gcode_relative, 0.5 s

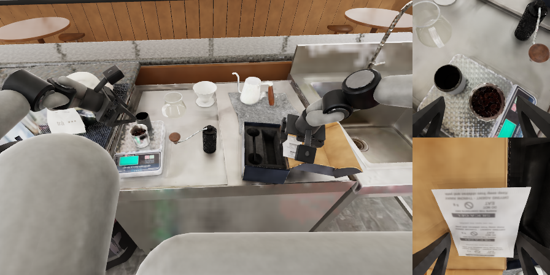R 490 -204 82, 22 2 -97, 25 96 8, 67. L 548 303 164, 40 -57 -71, -82 -58 0, 73. Base. Camera 61 59 550, 70 1 -72, 0 -100 -2

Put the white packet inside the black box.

T1 G91 G1 X1.3 Y0.0 Z10.6 A0.2 B-0.3 C-0.2 S64.3
T2 G91 G1 X0.0 Y0.0 Z0.0 A0.0 B0.0 C0.0 S74.3
